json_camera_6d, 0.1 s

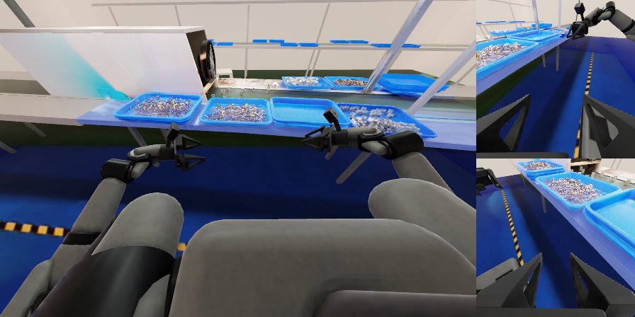R 280 -79 547, -72 -4 70, 58 -59 56, 47. L -147 -28 517, 91 -6 42, 34 68 -65, 89. Base. Camera 392, 0 -69 -72
{"right": {"position": [0.280, -0.079, 0.547], "rotation": [-0.391, -0.805, -0.446, 0.577, -0.592, 0.562], "gripper": 0.047}, "left": {"position": [-0.147, -0.028, 0.517], "rotation": [0.246, -0.729, -0.639, 0.343, 0.682, -0.646], "gripper": 0.089}, "base": [0.000, 0.000, 0.000]}

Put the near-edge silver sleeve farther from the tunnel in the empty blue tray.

{"right": {"position": [0.280, -0.090, 0.536], "rotation": [-0.390, -0.805, -0.446, 0.579, -0.591, 0.561], "gripper": 0.047}, "left": {"position": [-0.147, -0.038, 0.506], "rotation": [0.244, -0.730, -0.638, 0.345, 0.680, -0.647], "gripper": 0.089}, "base": [0.000, 0.000, 0.000]}
